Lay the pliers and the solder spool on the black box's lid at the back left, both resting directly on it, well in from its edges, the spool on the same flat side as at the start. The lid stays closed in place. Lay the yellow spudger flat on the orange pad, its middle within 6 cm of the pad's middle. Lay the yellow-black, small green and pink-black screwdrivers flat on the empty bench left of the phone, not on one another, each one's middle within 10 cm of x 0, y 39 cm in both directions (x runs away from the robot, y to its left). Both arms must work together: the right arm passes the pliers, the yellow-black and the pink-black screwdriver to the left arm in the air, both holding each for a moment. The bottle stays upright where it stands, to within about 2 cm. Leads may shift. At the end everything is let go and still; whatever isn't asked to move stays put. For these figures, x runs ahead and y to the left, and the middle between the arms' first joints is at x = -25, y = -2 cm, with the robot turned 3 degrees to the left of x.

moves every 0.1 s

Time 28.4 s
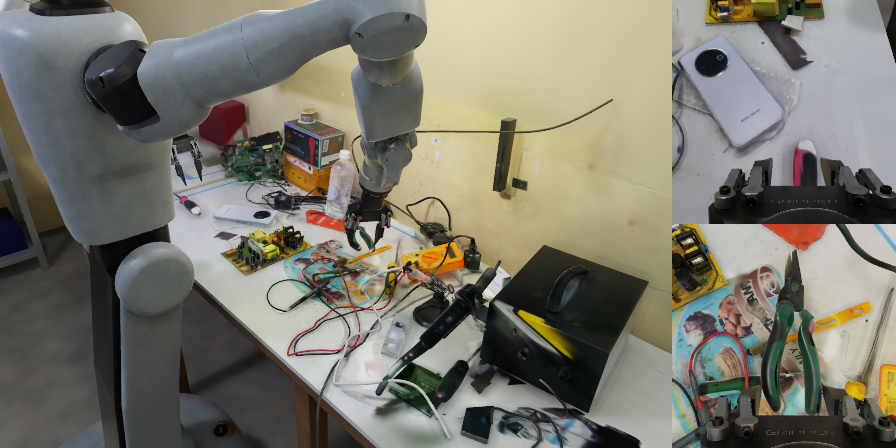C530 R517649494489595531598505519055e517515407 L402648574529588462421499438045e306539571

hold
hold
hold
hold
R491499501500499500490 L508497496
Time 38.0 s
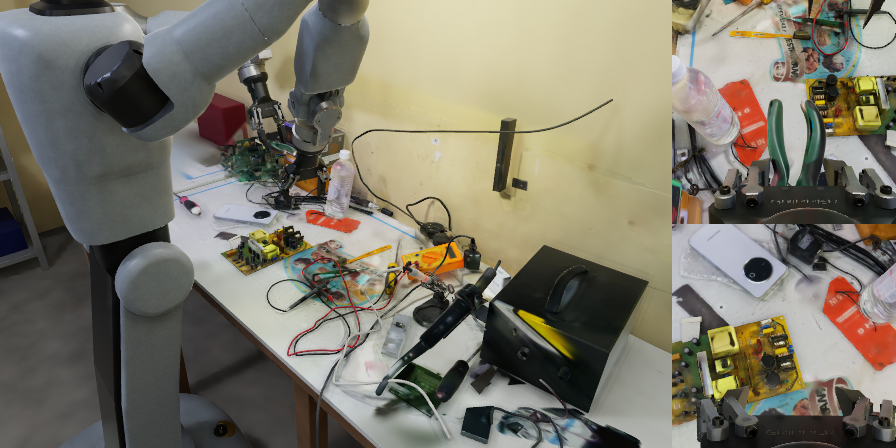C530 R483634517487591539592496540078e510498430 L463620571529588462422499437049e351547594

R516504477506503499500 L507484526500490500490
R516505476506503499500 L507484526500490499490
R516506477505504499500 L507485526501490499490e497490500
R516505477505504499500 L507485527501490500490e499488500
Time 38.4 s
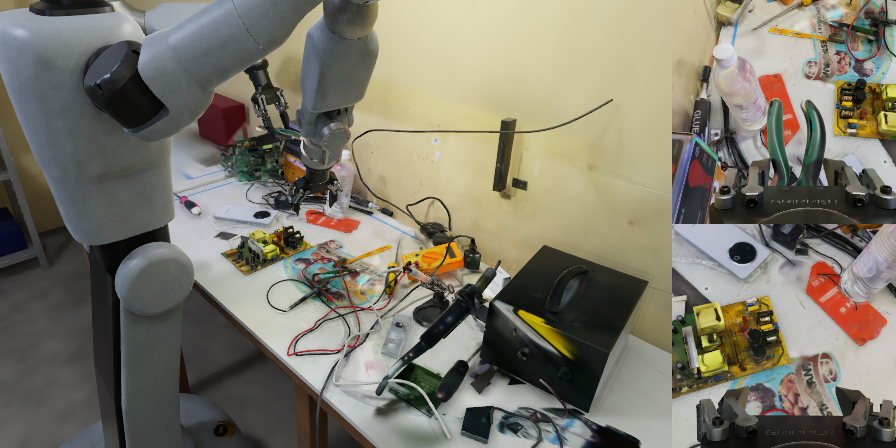C530 R490637508491588547593490535078e511500417 L466613581535587466432499427049e350544594

R517505478506503499500 L507487527500491500490
R517505477506504499500 L509488527500491500490
R519506479505505499500 L511489525500492500490
R519507481505506499500 L514488524500493500490
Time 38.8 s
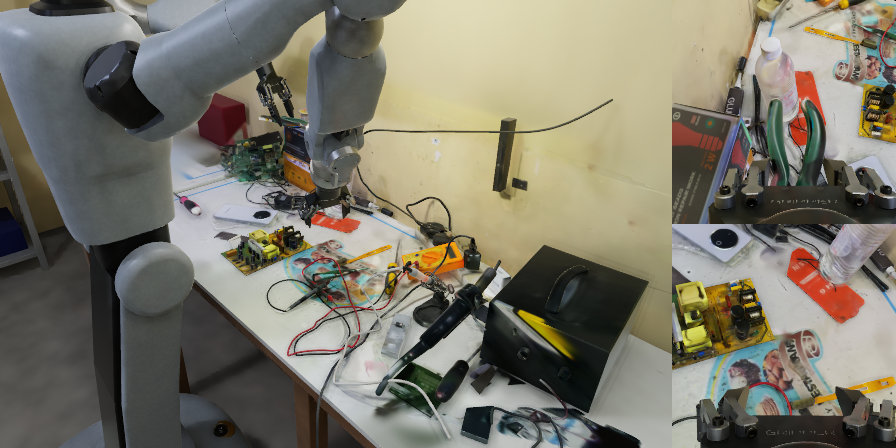C530 R498639499496584554594486530078e511504405 L469609591538588471441499419049e352542594

R522508483504507498500e499515470 L515491525500494500490
R522509484504508499500e499516472 L517493525501494500490
R524511487503509499493 L519496525501496500490e519489502
R526512489503510498493 L521497523500498500490e522488501
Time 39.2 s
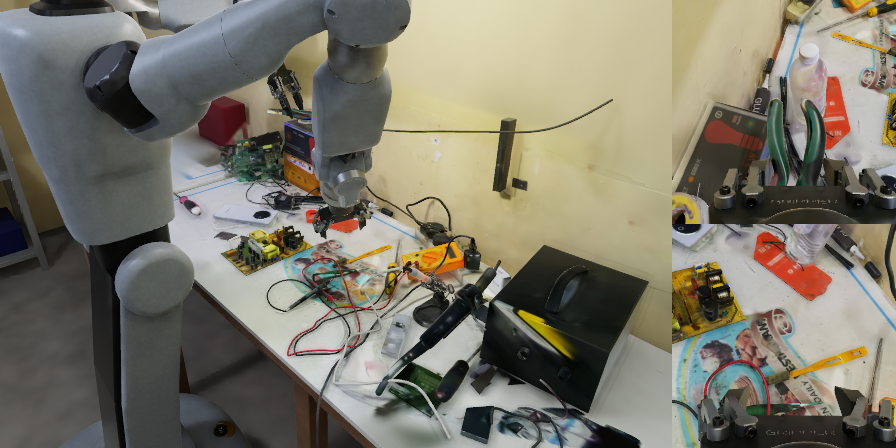C530 R508643494505582558597482518075e511509396 L476606600540588473446499416049e359540595

R526512493502510497491 L520500523
R525513495501511498494 L520502521
R525513499501511498492 L516502517
R526513501501511498494e507518500 L511503514
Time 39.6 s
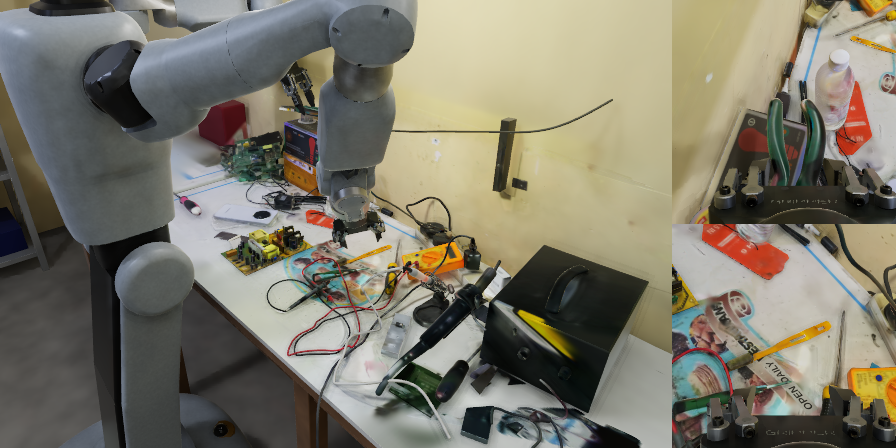C530 R518648492517580557597478502065e513514395 L484606607540588473447499415049e369538595

R524513501501511499492e506518501 L508503510
R521511500501510499494 L507502507e508490499
R516508501500507499500 L504502505e505489499
R512506502500506499500 L504501508
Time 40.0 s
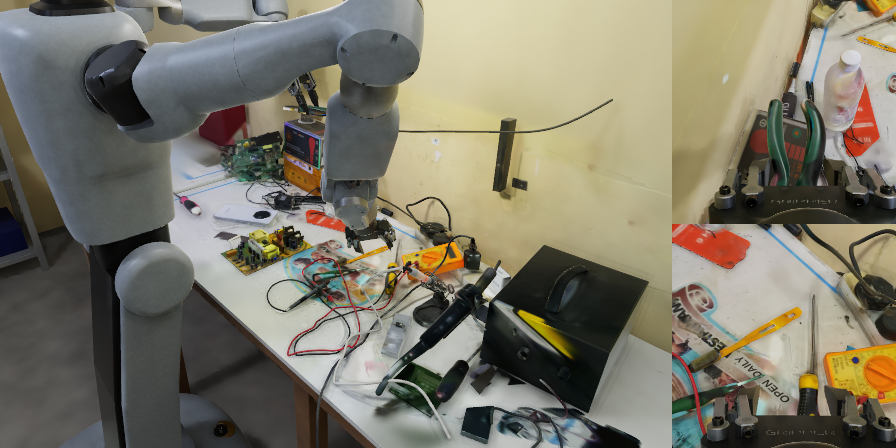C530 R526652492525580555597476490059e515519396 L486607609540588473447499415049e372536595

R511505502500505499500 L505501506
R507505501500503499500 L505500504
R507503501501503499495 L502501502
R506502501501503500495 Le500491499
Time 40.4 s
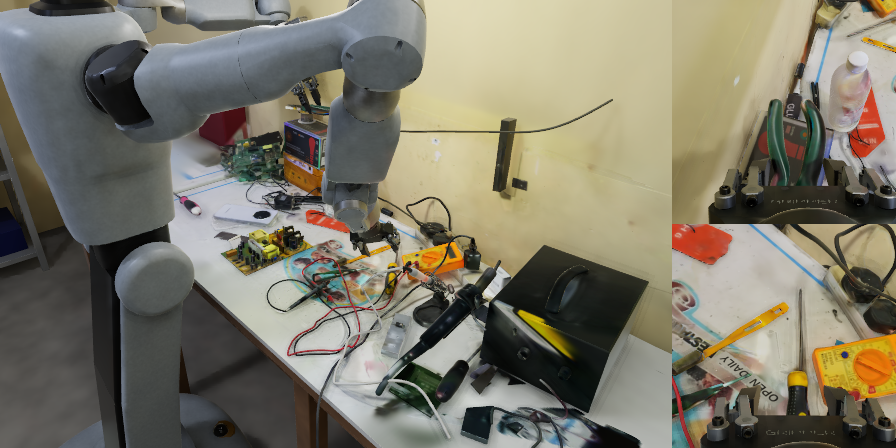C530 R529654492529580553596475485056e516521398 L487607610540587473447499415049e374535595

R506502502501503500500 Le500490499
R506502502 L500501502
R505502502501502499500
R505501502501503499500
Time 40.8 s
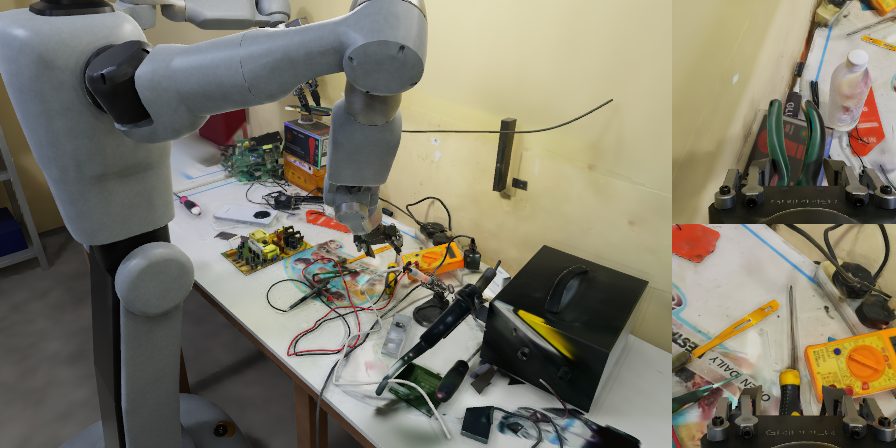C530 R532655492532579552595474482054e517522398 L487607611540588474447499415049e375533595

R503501502
R502500502 Le499492499
R501499502 Le499492499
R500499502
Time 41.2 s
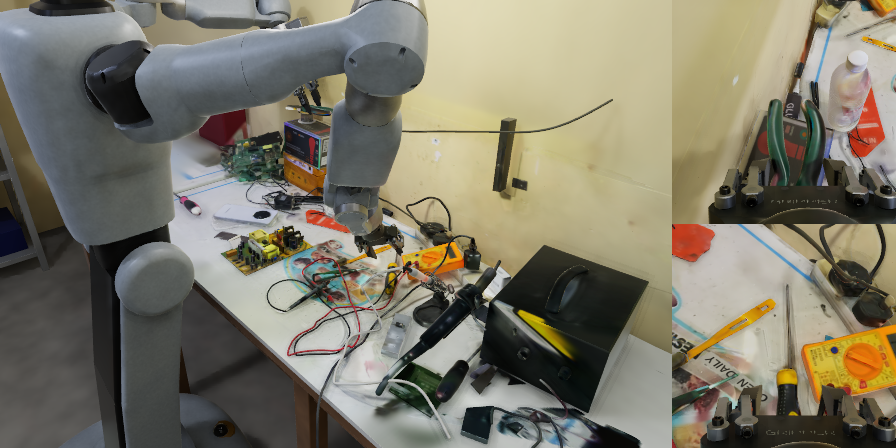C530 R532655492532579552595474481054e517523399 L487607611540588474447499415049e375531594

R500499502
hold
hold
hold
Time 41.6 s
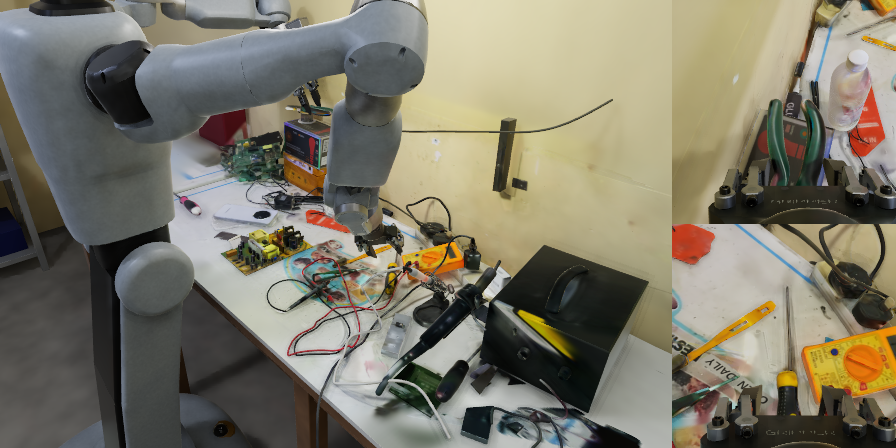C530 R532655492532579552595474481054e517523399 L487607611540588474447499415049e375531594

hold
hold
hold
R502503507500500500491 L500504500
R504505514500500500491 L500509500
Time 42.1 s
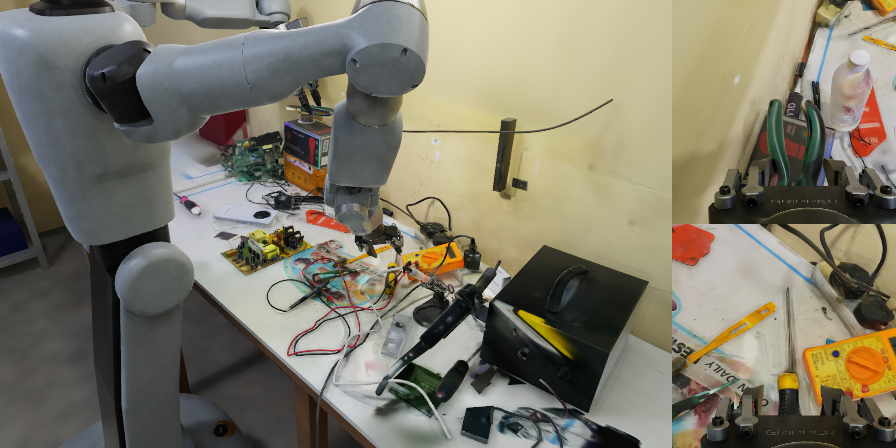C530 R533656494532579552595475480050e518524401 L488608611540588474447499415049e375532594

R506507520500500500483 L500514500
R508509523500500500488 L500516500
R509510524500500499482 L500516501
R508510523500500499488 L500516501
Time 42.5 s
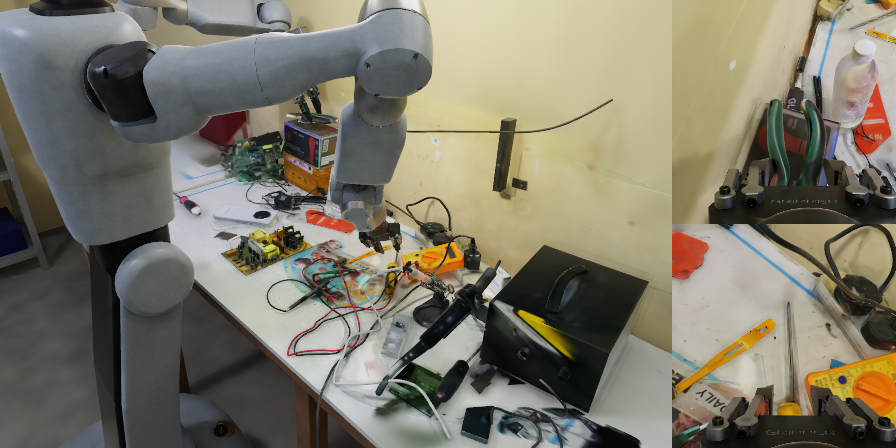C530 R535660503532579552595475480030e521527410 L488614611540588474447499415049e376534595

R508513521500500500488 L500514502
R509515519500500500493 L500512502
R509516514 L501509502
R508515511 L501507502
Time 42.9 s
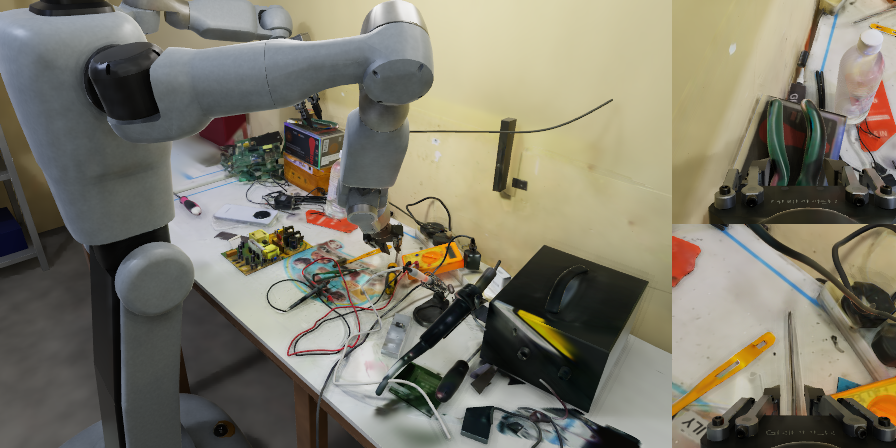C530 R538665510532579553595475480021e522531419 L488618612540588474447499415049e377535595

R506511507 L501505502
R504507505 L500504501
R502504502 L500503500e500495500
L499502500e500495500
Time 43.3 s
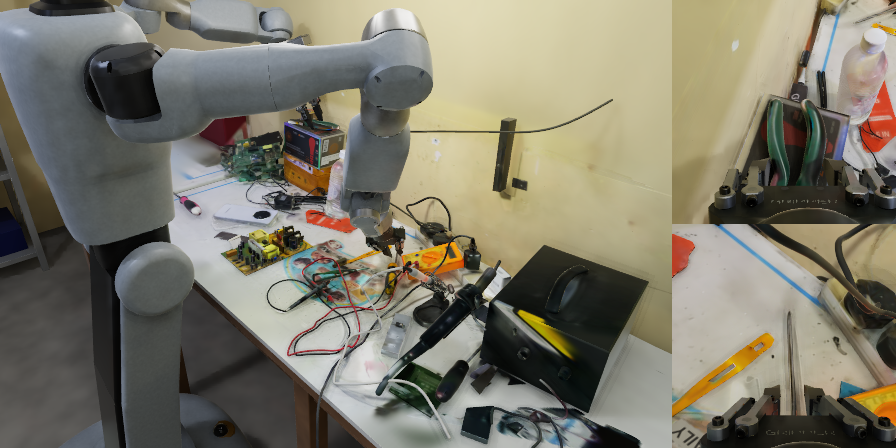C530 R539668512532579552595475480021e523534421 L489619612540588474447499415049e378535594

R500500500500500500480 L499502500500500500517
R500500500500500500480 L499501500500500500517
R500500500500500500489 L499501500500500500515
L498501500500500500505
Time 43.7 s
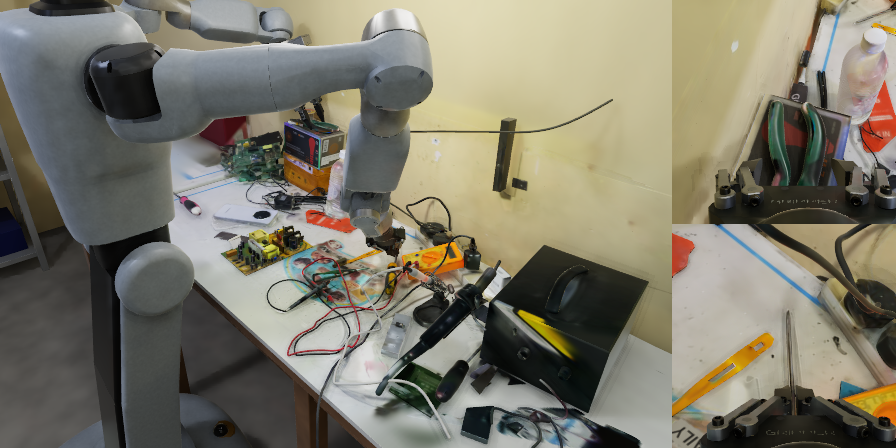C530 R539668512532579552595475480005e523534421 L489619612541588474447499415065e378535594

L498501500
hold
hold
R492496504502494499496 L497490499
R485492508505488499496 L495480497
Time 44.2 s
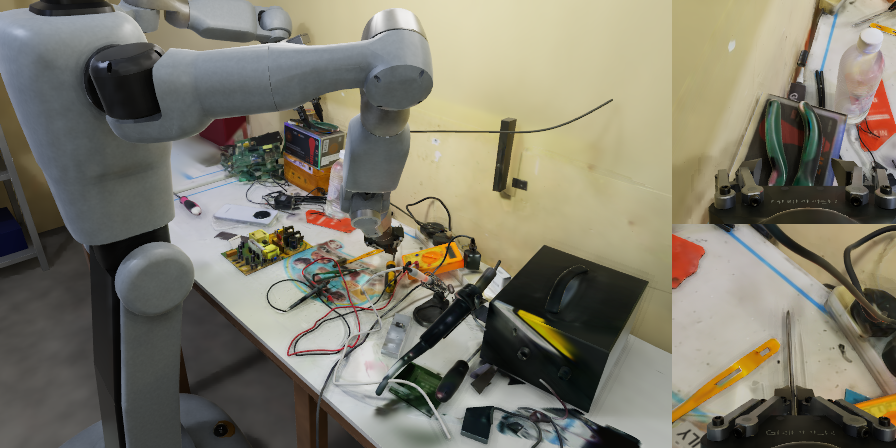C530 R537667514529577556596474486005e522533421 L488617612541588474447499415065e376534594

R481493506505486500496 L493470493
R482495503503486500496 L490468489
R484495502502489500496 L491472489
R481495501502487500496e499498492 L490483483
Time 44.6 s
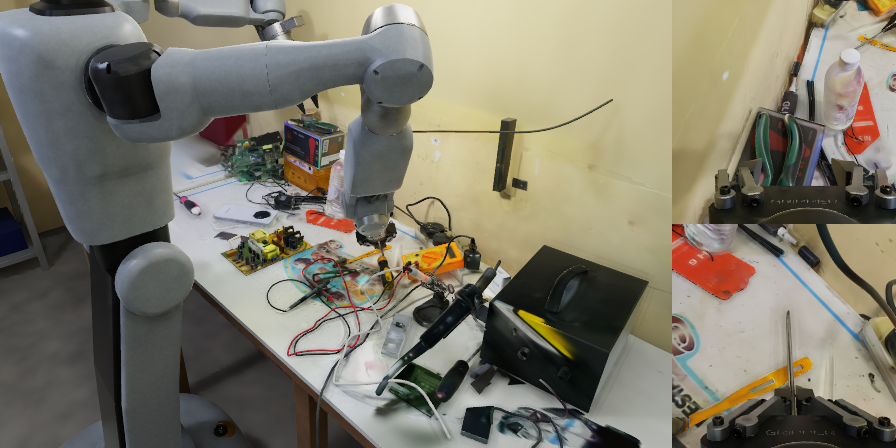C530 R529665516517574565597475504005e522532419 L484605608541588474447499415065e370529594

R474496501502482500496e499498493 L488490477
R472496498502482500496 L488496472
R474495497502482500496 L489499470
R473496493501483500496 L488502469
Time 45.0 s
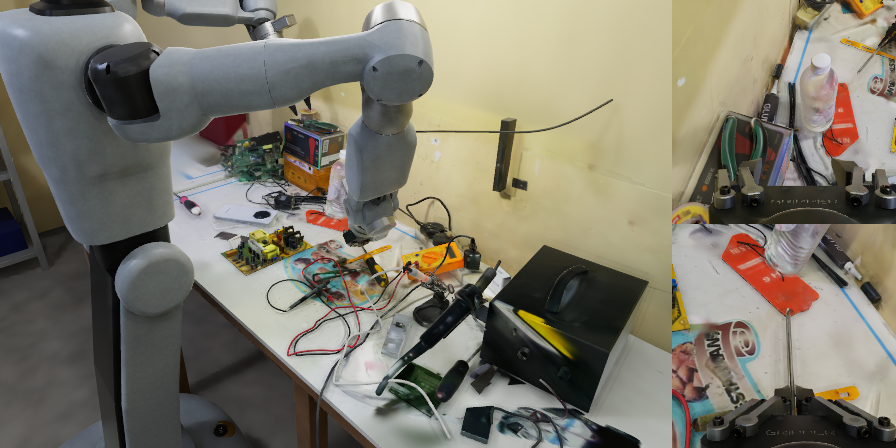C530 R517663516498572569592475529005e522530418 L479605599541588474447499415065e362529594

R475496492500484499496 L488502470e482495498
R473493492499486500496 L491501476e487493498
R473490494500488500496 L492502483
R473484496500492500496 L494502488
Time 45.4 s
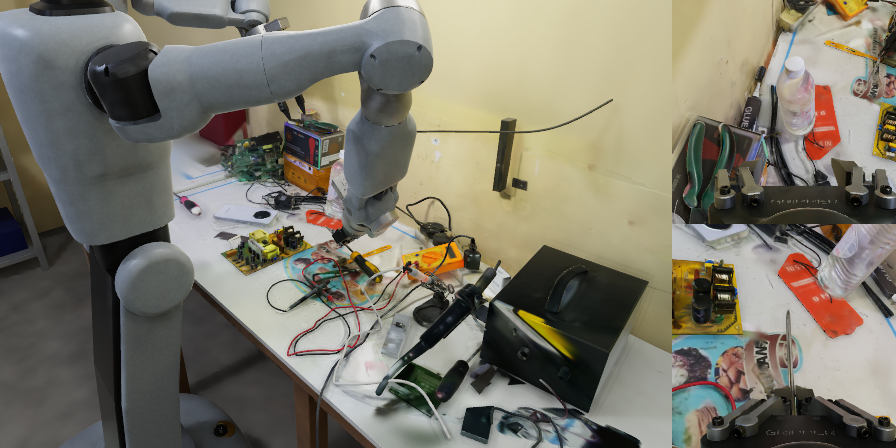C530 R506660514485572567585475546005e521526417 L476605590541587474447499415065e357527594

R475481497500497500496 L496501491
R479481497e496488487 L498500494e498490498
R485487496 L499499496e499487497
R489489498 L498500497
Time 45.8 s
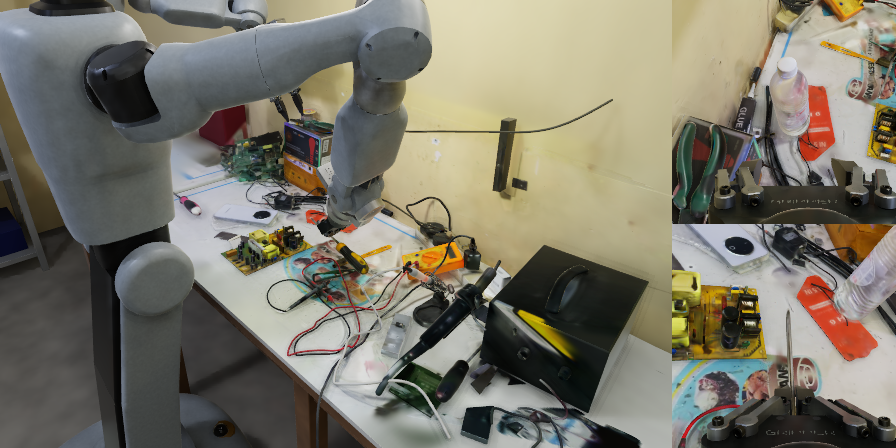C530 R498653513484572567584475547005e520522414 L475605588541587474447499415065e356525593

R491489500 L498500496
R493491499 L499500497
R494493498 L499500498e500489498
R496495498 L499500498e501486497
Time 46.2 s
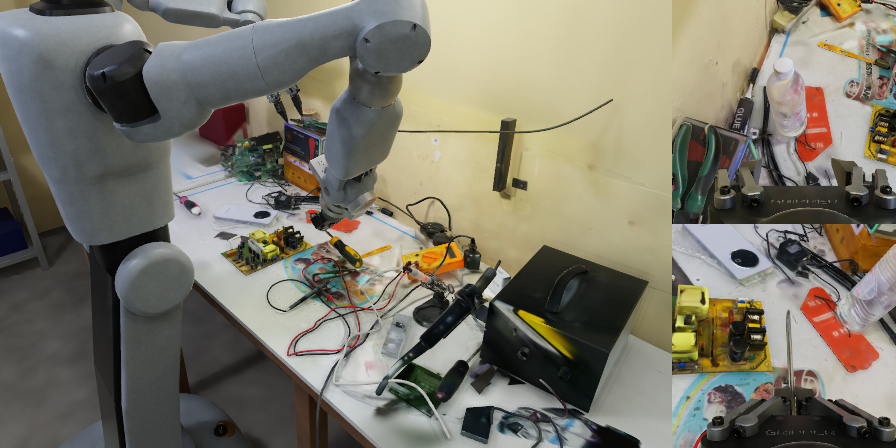C530 R495650513484572567584475548005e519520413 L474605587541587473447499415065e355523593

R497497498
R498497498 L499500499
R498497498 L500500498
R498497498 L500500498e502488497
